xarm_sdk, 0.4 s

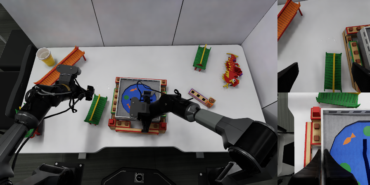R 225 22 124, 2 55 -84, 100 -5 -1, 3. L 319 247 202, 51 -9 -86, -18 -98 0, 98. Camera 2 -5 852, 42 2 -91, 1 -100 -2
right.set_servo_cartesian([224.6, 21.9, 123.5, -179.7, -33.3, 86.9])
right.set_gripper_position(29)
left.set_servo_cartesian([318.7, 247.2, 201.9, -180.0, -30.9, -10.3])
left.set_gripper_position(832)

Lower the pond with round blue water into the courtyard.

right.set_servo_cartesian([226.9, 22.9, 109.8, -180.1, -33.5, 86.8])
right.set_gripper_position(0)
left.set_servo_cartesian([320.6, 247.4, 204.8, -179.7, -31.6, -10.4])
left.set_gripper_position(836)
